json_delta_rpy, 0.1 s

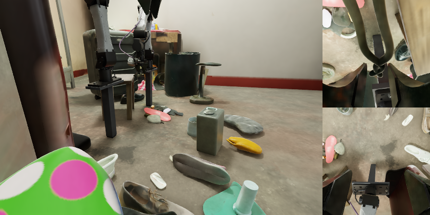R 270 -317 609, 47 1 -88, 1 -100 -1, 87. L 28 84 313, -11 -1 -99, -99 1 11, 33. Camera 545 -1024 490, -30 89 -34, 95 32 0

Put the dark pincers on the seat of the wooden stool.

{"left": {"position": {"x": -11.7, "y": 2.3, "z": 3.0}, "rotation": {"roll": 0.0, "pitch": -0.5, "yaw": 0.8}, "grip": 0.00}}
